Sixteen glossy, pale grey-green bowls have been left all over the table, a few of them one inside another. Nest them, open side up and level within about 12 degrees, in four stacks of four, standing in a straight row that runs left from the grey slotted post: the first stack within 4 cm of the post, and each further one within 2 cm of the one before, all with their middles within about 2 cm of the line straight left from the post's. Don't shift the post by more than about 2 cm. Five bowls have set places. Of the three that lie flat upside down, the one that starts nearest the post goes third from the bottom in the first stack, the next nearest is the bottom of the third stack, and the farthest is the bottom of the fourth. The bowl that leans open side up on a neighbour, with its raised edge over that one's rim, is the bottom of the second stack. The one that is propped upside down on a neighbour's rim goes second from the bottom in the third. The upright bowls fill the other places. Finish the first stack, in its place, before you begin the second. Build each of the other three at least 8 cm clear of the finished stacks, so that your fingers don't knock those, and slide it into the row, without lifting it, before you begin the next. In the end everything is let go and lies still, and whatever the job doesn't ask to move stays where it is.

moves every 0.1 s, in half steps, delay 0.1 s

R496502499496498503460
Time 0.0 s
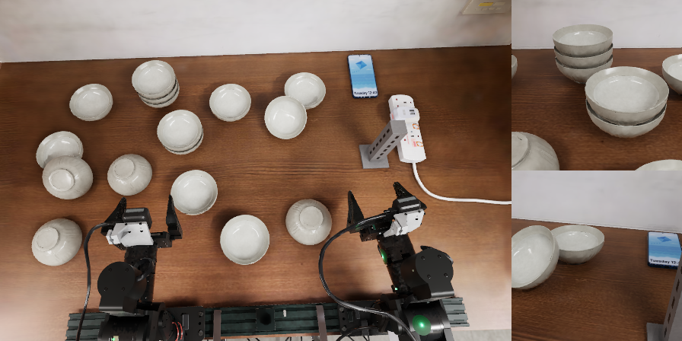C568 R561654300480509598598499520094 L443654295492514599600504508094

R491502496493496507460
R480506489484494515480
R469500483480490524500
R455490476470488536500
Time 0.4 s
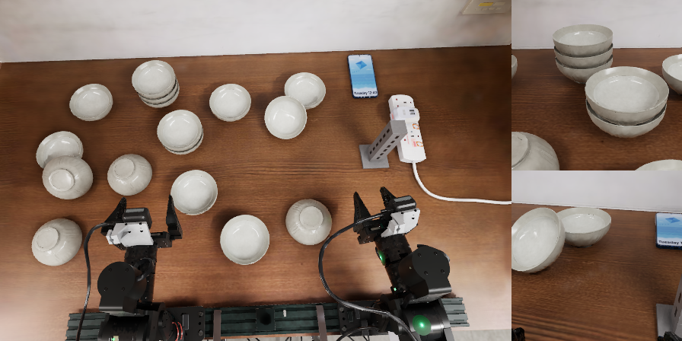C568 R558660299476519595597506524053 L443654295492514599600504508094

R448484471463488543500
R441486468454492547500
R437490467446496548500
R435492467441502545500
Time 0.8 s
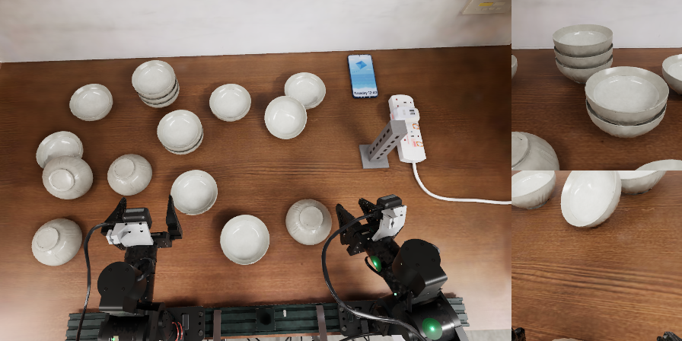C568 R547663292460539583590531529053 L443654295492514599600504508094

R437494467437508544500
R435496467433514536500
R431496468431520533500
R425498467429524523500
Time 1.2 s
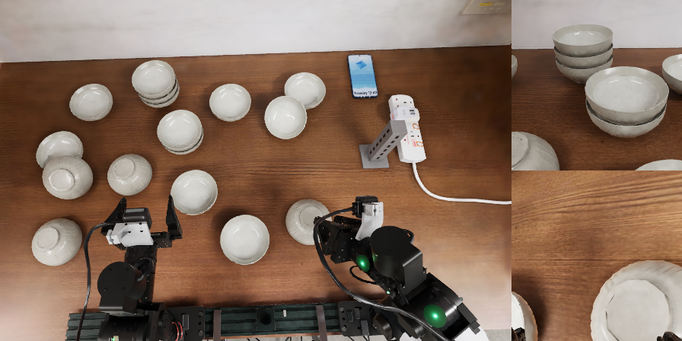C568 R534667284451563561584553513053 L443654295492514599600504508094

R423498465428530517500
R421500466430534509500
R416500464433538502500
R421500470444538494500
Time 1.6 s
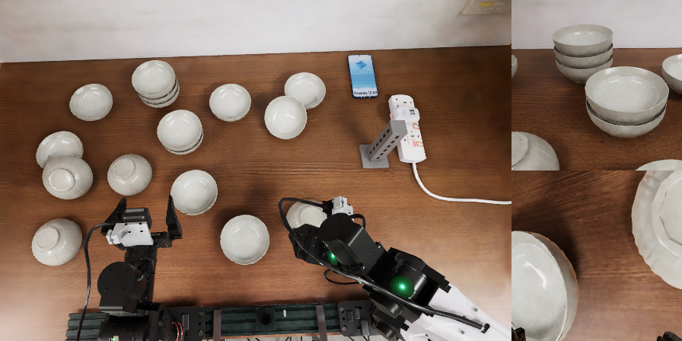C568 R521671275457584532585550481053 L443654295492514599600504508094

R426498473453538490500
R440490482470532493500
R451490489479528496500
R469488496490520500500
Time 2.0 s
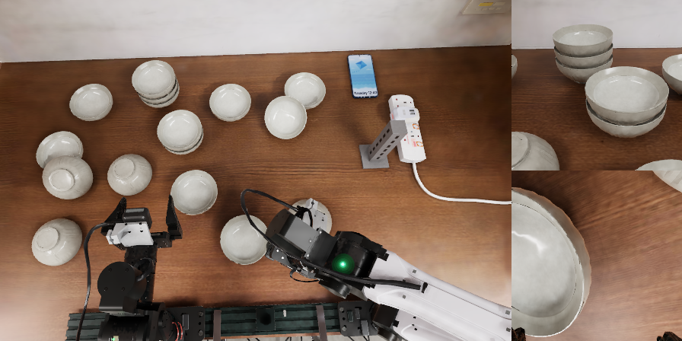C568 R512673269469594517584535459053 L443654295492514599600504508094

R480486502496512503500
R489484504501506504500
R491484506
R489484506
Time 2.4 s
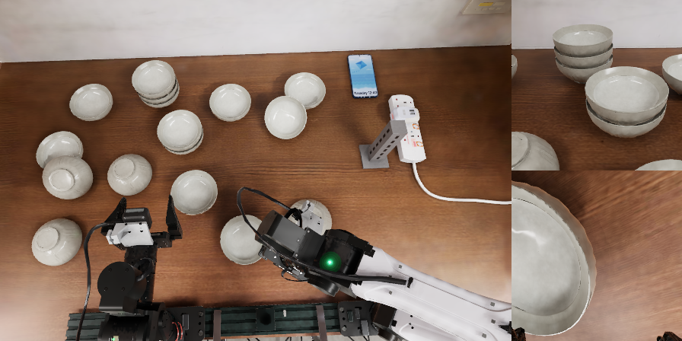C568 R511674269470594516582534454053 L443654295492514599600504508094

R489484506
R493488505
R496494503
hold
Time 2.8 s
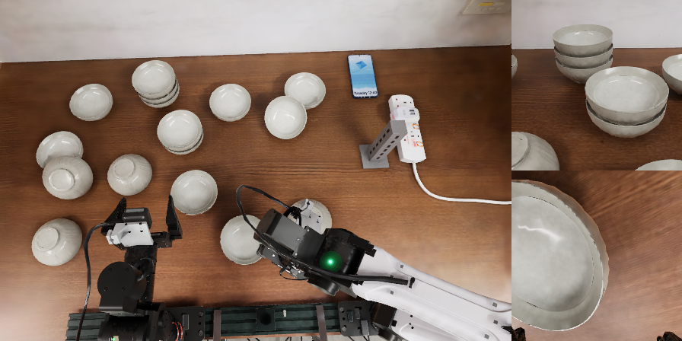C568 R509672269469594517582535454053 L443654295492514599600504508094

hold
hold
hold
R494518503502502498493
R489538504502502498493
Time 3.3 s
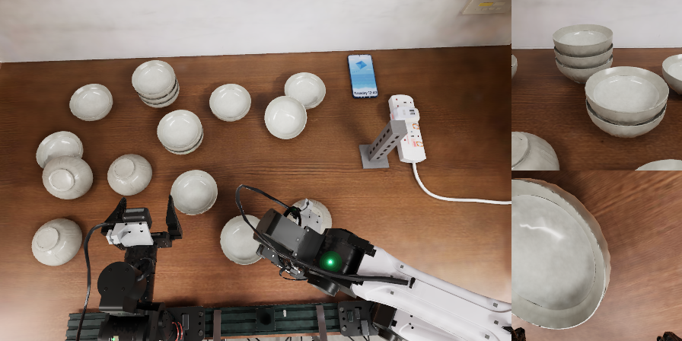C568 R509672269469594516582535455050 L443654295492514599600504508094

R485556507
R491570504
R502578498499500494500
R504576497499500494500
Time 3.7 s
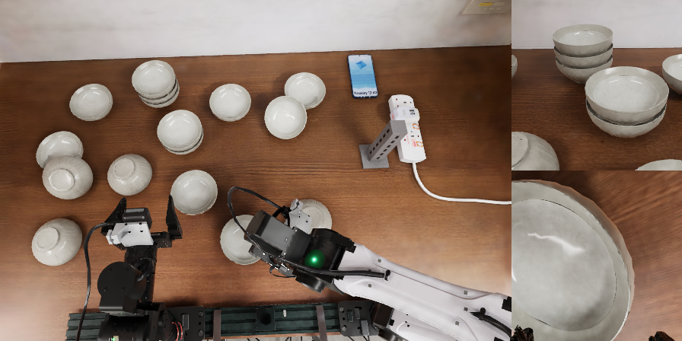C568 R504680271467593518581538455047 L443654295492514599600504508094

R509562496497500494500
R511552496497500492500
R513534496
R513524496
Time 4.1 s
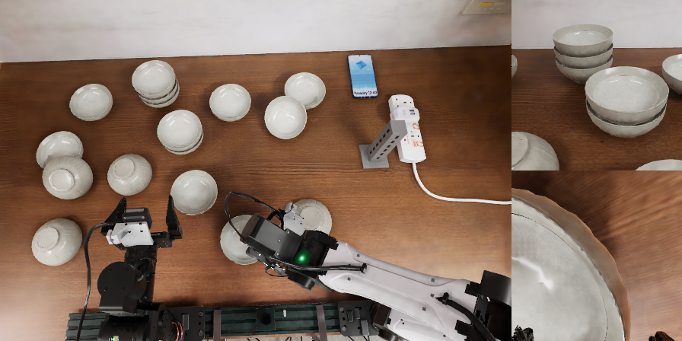C568 R503686271468593517582536455047 L443654295492514599600504508094

R515520495
R515518495
R515518495
R515518495
R511514496
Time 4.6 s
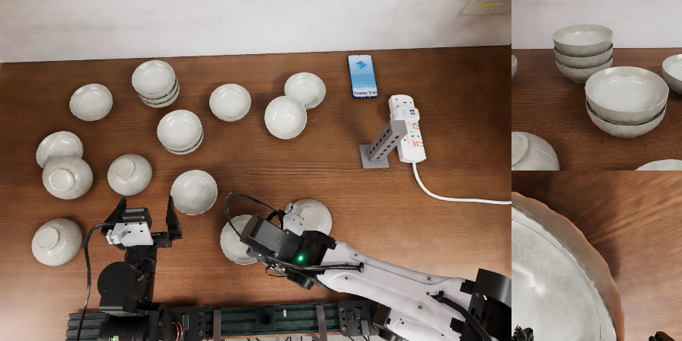C568 R504687271469594517582535455047 L443654295492514599600504508094

R506508499
R504504501
hold
hold
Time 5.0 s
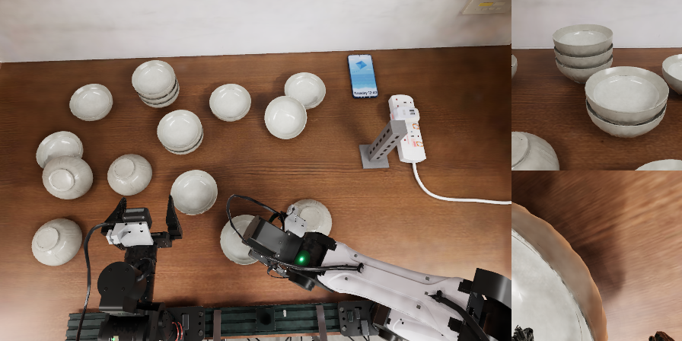C568 R505688270470594517582534455047 L443654295492514599600504508094

hold
hold
R498500500502500500460 L499500504500500498460
R500500500502500500460 L499500506497500496460
